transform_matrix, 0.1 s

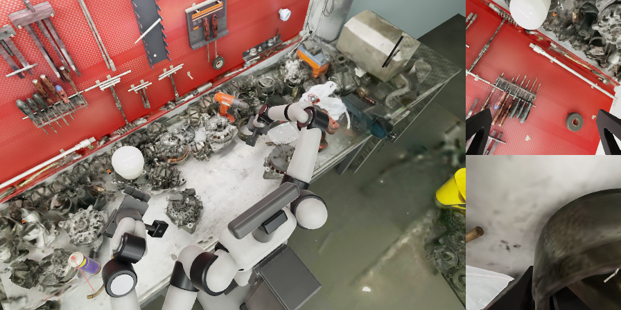R 450 -430 35, 12 -23 -97, 88 47 0, 13. L 279 253 454, 79 -1 -62, -32 85 -42, 89. Camera -135 204 1232, 40 -32 -86, -60 -80 2
right matrix: -0.455 0.883 0.115 0.450 0.853 0.469 -0.227 -0.430 -0.255 -0.005 -0.967 0.035; gripper: 0.013
left matrix: -0.528 -0.322 0.786 0.279 -0.530 0.848 -0.008 0.253 -0.664 -0.420 -0.619 0.454; gripper: 0.089

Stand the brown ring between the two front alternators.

right matrix: -0.460 0.882 0.100 0.443 0.860 0.471 -0.195 -0.432 -0.219 -0.004 -0.976 0.053; gripper: 0.000
